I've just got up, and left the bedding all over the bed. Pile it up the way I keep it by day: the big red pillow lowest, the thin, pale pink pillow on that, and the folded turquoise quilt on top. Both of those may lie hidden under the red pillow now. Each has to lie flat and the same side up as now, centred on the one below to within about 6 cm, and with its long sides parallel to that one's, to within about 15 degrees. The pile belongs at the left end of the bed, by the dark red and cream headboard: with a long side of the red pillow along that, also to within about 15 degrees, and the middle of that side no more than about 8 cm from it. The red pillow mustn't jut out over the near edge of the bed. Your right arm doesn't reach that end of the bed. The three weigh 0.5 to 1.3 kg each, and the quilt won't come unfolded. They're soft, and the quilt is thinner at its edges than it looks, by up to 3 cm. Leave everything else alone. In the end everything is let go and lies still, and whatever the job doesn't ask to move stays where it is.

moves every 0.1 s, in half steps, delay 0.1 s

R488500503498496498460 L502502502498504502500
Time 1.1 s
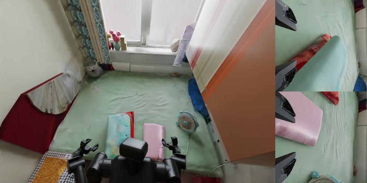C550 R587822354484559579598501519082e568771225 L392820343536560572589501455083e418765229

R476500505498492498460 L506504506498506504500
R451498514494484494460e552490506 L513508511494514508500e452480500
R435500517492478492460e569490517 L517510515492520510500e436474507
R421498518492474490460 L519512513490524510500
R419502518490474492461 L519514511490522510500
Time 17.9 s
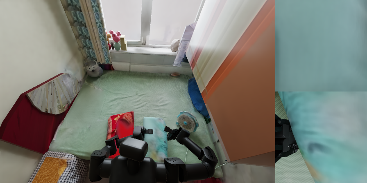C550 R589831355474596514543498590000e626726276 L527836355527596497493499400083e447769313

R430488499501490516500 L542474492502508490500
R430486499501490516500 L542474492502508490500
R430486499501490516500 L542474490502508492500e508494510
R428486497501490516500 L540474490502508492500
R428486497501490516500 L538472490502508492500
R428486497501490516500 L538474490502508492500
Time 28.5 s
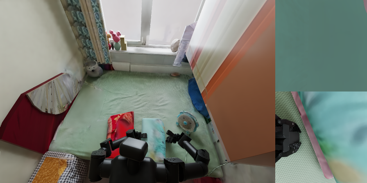C550 R595856356467592521550499586000e620739279 L522863354541591499495501400083e436771309

R505510488 L496504496
R505512488 L498504496
R505512488 L498504496
R505510488 L498504496
R503508488 L500502496498500498500
R501504488 L502498496
R494498490 L510494498498498494500
R488492493 L516492497498500492500
R476490499 L522490497500500494500
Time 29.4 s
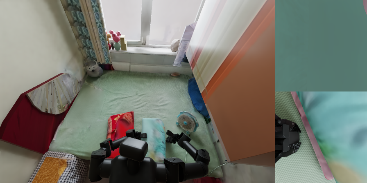C550 R594856355468593520551499586000e621739278 L523863353543590498495500400083e436771309

R472490505 L524490499
R470490505 L528488497500502498500
R470492505 L526488497e511494514
R470492507 L526486497502504496500
R466492508 L530484497502504496500
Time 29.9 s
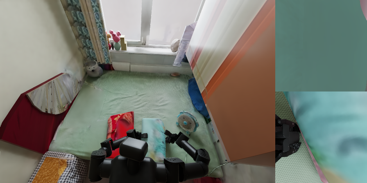C550 R591855354470594519552499586000e621738279 L525862353543590498496500400083e437771309

R462492508500498506500 L532484495502504496500
R460492508500496506500 L534482494500504494500
R456490508502496506500 L536480494500506494500
R456490508502496508500 L538480494500506494500
R452490508502496508500 L540478492502506492500
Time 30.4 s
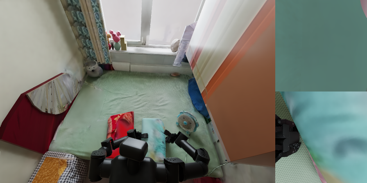C550 R590855355472594519552498585000e620738279 L525863353541591497495499400083e438771310

R448490508502496508500 L542478492502504492500
R448490508502496510500 L542478492502504492500e508494510
R448490508502496510500 L542478492502504492500e509494512
R450490508502496510500 L540476492502506492500
R450490508502496510500 L540476492500506490500
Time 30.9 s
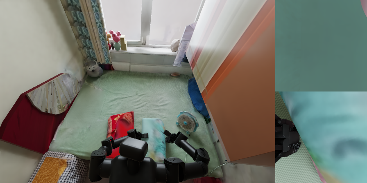C550 R590855355473594519552498585000e621738279 L525863353541591498495500400083e438770312

R450490508503496512500 L540476492500506490500
R450490508503496512500 L540476492500504490500
R450490508502496510500 L542476492500504492500
R450490508500496510500 L542476492500504492500
R450490508500496510500 L542476492500504490500
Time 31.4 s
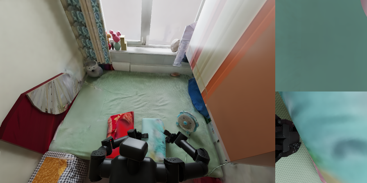C550 R590855355473594519553498585000e620738279 L525863353541591497494500400083e438770312

R448490508503496512500 L542476492502504490500
R448490508503496512500 L542476492502504490500
R450490508503496512500 L542476492500504490500
R450490508503496512500 L542476492500504490500
R450490508503496512500 L542476492500504490500
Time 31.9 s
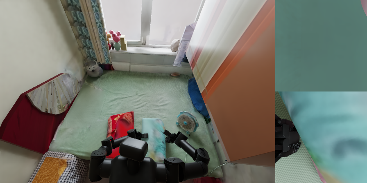C550 R590855355473594519553498585000e620739279 L525863353541591498494500400083e438770312

R450490508502496510500 L542476492500508490500
R446490508502496510500 L544476492500510490500
R444490509502496510500 L546476492502508490500
R440490507503494512500 L548476492502506492500
R438490507503494512500 L550476492502506492500
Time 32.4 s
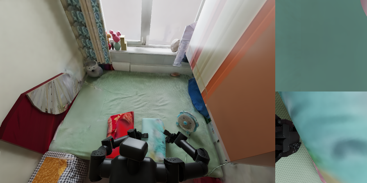C550 R590855355474595519553497585000e620739279 L525863353541591497493499400083e438769312

R434490507501494512500 L552476492502506490500
R432488507501494512500 L552472490502506490500
R430486507503494512500 L554470490502506490500
R428480507503494514500 L554462490502506490500
R426472505503494514500 L556456489499506488500
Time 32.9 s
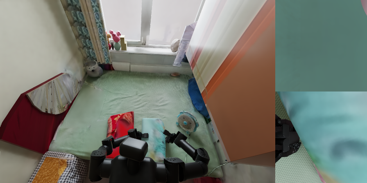C550 R590855355475595519553497585000e620738279 L525863353539592497493499400083e438769313

R428464505503494514500 L562446489501506488500
R428458509503494516500 L566436493501506486500
R426458511503494516500 L568434495501508484500e507488518
R425460514503494516500 L568436495501508484500e507486520
R424470510503492516500 L566444493503508486500
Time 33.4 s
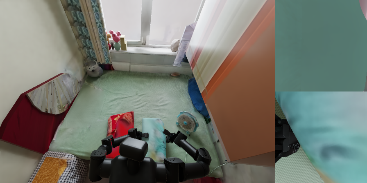C550 R589850354475595519553497584000e622736279 L525859353538592496494498400083e438768314

R426476507503492514500 L566448491503508486500
R428480505503494514500 L566454491501508486500
R428482505503494516500 L566456491501508484500
R428484505501494516500 L568458491501508484500
R426484505501492516500 L568458491501508484500
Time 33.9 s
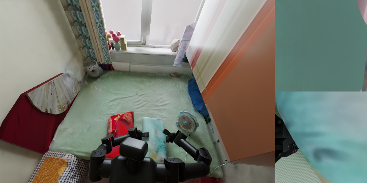C550 R588849355476595520554496584000e622735278 L525858353538592497494499400083e437767315

R426486505501492516500 L568458491501508484500
R426486505503492516500 L568458491501508484500
R428488505503494516500 L568456491501508484500
R428488505503494516500 L568456491501508484500
R428488503503492514500 L568456491501508484500
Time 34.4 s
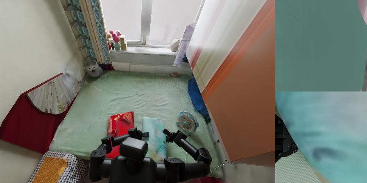C550 R588848355475595519554497584000e622735279 L525858353538592497494499400083e437767315

R428488503503492514500 L568456491501508484500
R428488503501492516500 L568458491501508484500
R430488503501492516500 L568458489501508484500
R430488503501492516500 L568456489501508484500
R430490503501494514500 L568456489501508484500
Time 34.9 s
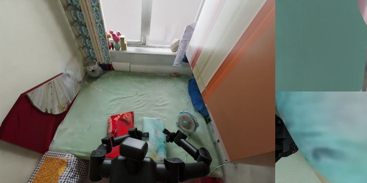C550 R588848355475595520553497584000e622735279 L525858353538592496494499400083e437767315

R430490503501494514500 L568456491501508484500
R434492503503492514500 L566462491501508484500
R438492503503492516500 L564466491501508484500
R446494501503494514500 L558476491501508486500
R454496498501494514500 L554484492503508486500
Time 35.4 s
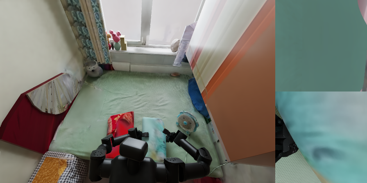C550 R588848355475595520553496585000e622735278 L525858353538592496494499400083e437767315

R468500497501492514500 L546490492503508486500
R480504495501490514500 L540492492501506486500
R500510490503486516500 L534490492499506488500
R515514487503484514500 L528488493500504490500
R517514487500490508500 L528484493500502490500
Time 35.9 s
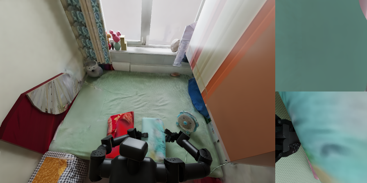C550 R588848356464591520546499589000e622735278 L525861354541591497493500400083e437768314

R521516487500490508500 L522484495502502492500
R518512495504488510500 L516486499502502492500
R526512495504490508500 L512490501502500494500
R522508495502492506500 L508494502e496494508
R516508497502490506500 L504496502e494494508
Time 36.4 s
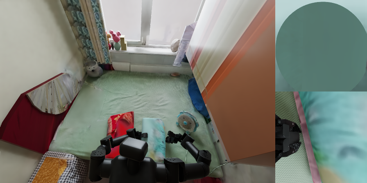C550 R592851354455588518537500593000e621737277 L525861353544590497493500400083e435768314

R510510498502490508500 L500496502
R512510497502490508500 L498496504
R514510497502490506500 L498498504
R512506499502494504500 L500498502500498498500
R510506502502494506500 L498498502
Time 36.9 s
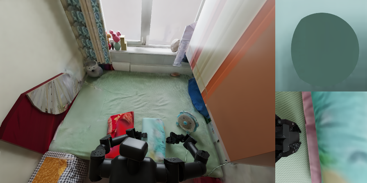C550 R594853352448584515527500596000e618742280 L524861354544590497493500400083e434767315

R508506502502490508500 L496498504
R508504504502496504500 L500498504
R510498508 L504496502
R504496506 L504496502
R502496506 L506496502
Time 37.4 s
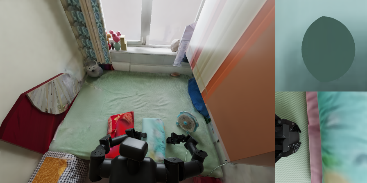C550 R595854352444582513523500597000e616746282 L523861354544590497494500400083e433767314

R502496506 L506496502
R502498504 L506496502
L506496500
L504498498
hold
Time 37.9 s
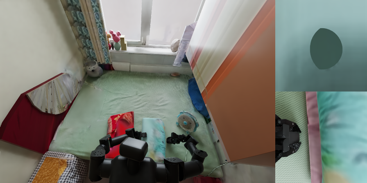C550 R595854352444582513523500597000e616746282 L523861354545590498494500400083e433767314

hold
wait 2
R498500500500500502500 L502500502
R494502502502500504500 L502502504500500496500
R480504505502502510500 L504504508500502492500
R472506505503504514500 L502506508498502490500
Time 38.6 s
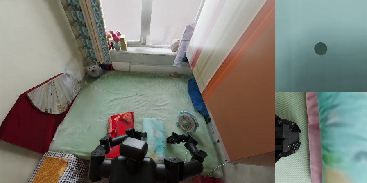C550 R594854353443581515524499597000e615747283 L525861354547588497493501400083e433768314

R472508503503504514500 L502508506498500492500
R474508501503504514500 L506506506500500494500
R472506501503502512500 L514502499
R472504501502500510500 L520498497500502500500
R464498504503498512500 L526492493
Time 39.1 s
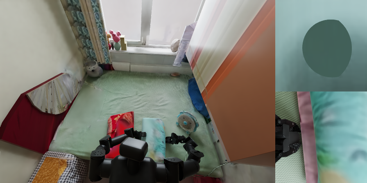C550 R589855354435574519527500596000e610752284 L526862356551586496493500400083e433768314

R458494506503496512500 L532486493500506498500
R456494506504496510500 L536484490500506496500
R454492508504496510500 L540482490500506496500
R450490508504494510500 L541480488500506494500
R446490508505494512500 L543478486502506494500
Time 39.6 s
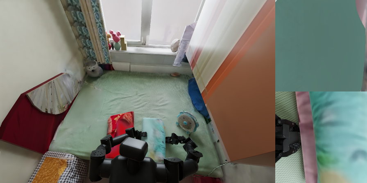C550 R588855354434572519528500596000e609753285 L527862356548587496492499400083e436767315

R444490509505494512500 L547478484502506494500
R442490509505494512500 L547476484500506492500
R438488509505494512500 L551474484500508490500e515492513
R436488511505492514500 L553472482500508490500e515490513
R436488509505492514500 L553474482500508490500
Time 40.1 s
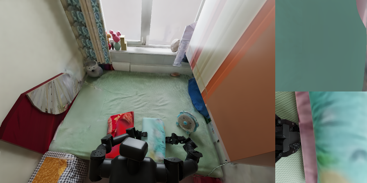C550 R588855354433572520529500596000e608754285 L527862356547588496492500400083e436767316

R436488509505492512500 L553474482500506490500
R436488509507492512500 L553472482500506490500
R436488509507492512500 L553472480500506490500
R436488509505492512500 L553474480499508488500
R436488509505492512500 L553474480499508488500
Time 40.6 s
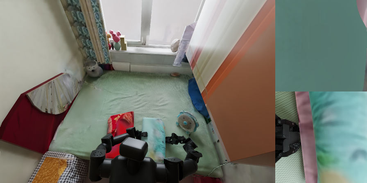C550 R588855355433571520529500596000e608754285 L527862356546589496492500400083e437766317

R436488509505492512500 L553472480499508488500
R436488509505492512500 L553472480499506488500
R436488509505492512500 L553474480499506488500
R436484509505492512500 L553470480499506488500
R436482509505492512500 L553466480499506488500
R436474509507492512500 L553460480499506488500
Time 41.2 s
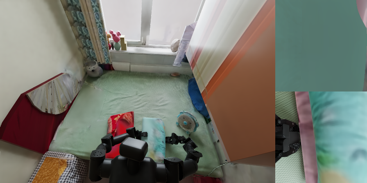C550 R587855355433572520529501596000e609754285 L527862356546589496492500400083e436766317

R438468509507492514500 L555452479499506488500
R438458511507492514500 L559442481499506488500
R437454513507492512500 L561436485499506486500
R435454515507492514500 L562436489499508486500
R433458513507492514500 L562438489499508486500
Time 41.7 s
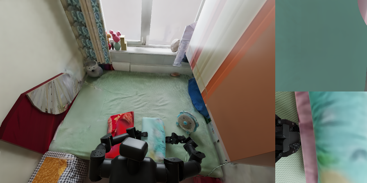C550 R587852354433572519529501596000e613750282 L526859355545589496493499400083e435766317

R432464511507492514500 L563444487501508486500
R432468511507492514500 L563446487501508484500
R432474509505492516500 L563452485501508484500
R432476511505492516500 L565454485499508484500
R432478511507492514500 L565456485499508484500
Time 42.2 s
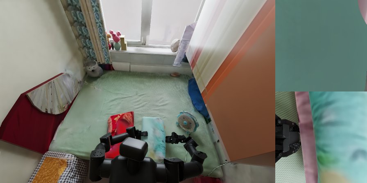C550 R587849354433572519529501596000e615747281 L526857356545589496493499400083e434765318

R432478511507492514500 L565456487501508484500
R432478511507492514500 L565456487501508484500
R434478509507492514500 L565456485501508484500
R434478509507492514500 L565456485501508484500
R434478509505492514500 L565456485499508484500
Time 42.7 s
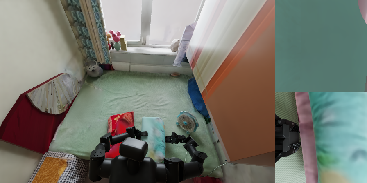C550 R587849354434572520529500596000e615747280 L526857356545589496493499400083e434765318

R434478509505492514500 L565456485499508484500
R434478509507492516500 L565456485501508484500
R434478511507492516500 L567456487501508484500
R434478511507492516500 L567456487501508484500
R432478511507492514500 L565456485501508486500
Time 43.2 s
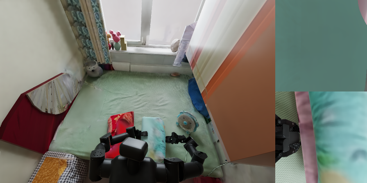C550 R587849354434572520529501596000e615747280 L526857356545589496493499400083e434765318

R432478511507492514500 L565456485501508486500
R434478511507490514500 L565456485501508484500
R434478509505490514500 L567456485501508484500
R434478509505492514500 L567456485501508484500
R434478509507492514500 L567456485499508484500
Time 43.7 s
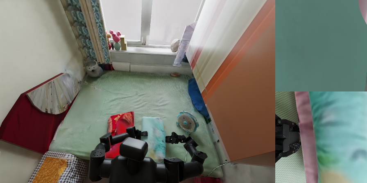C550 R587849354434572520529501596000e615747280 L526857356545589496493499400083e434765318

R434478509507492516500 L567456485499508484500
R434478509507492516500 L567456485501508484500
R434478511507492514500 L567456487501508484500
R434478511507492514500 L567456487501508484500
R434478511507492514500 L565456487501508484500
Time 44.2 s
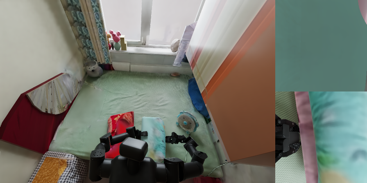C550 R587849354434572520529500596000e615747280 L526857355545589496493499400083e434765318

R434478511507490514500 L565456487501508484500
R432474511505490514500 L565454487501508484500
R428470511505492514500 L563450487501508484500
R420460512507492516500 L555440487501508484500
R415452514507492516500 L548430490501508484500
R403442515507492516500 L538420492499508484500
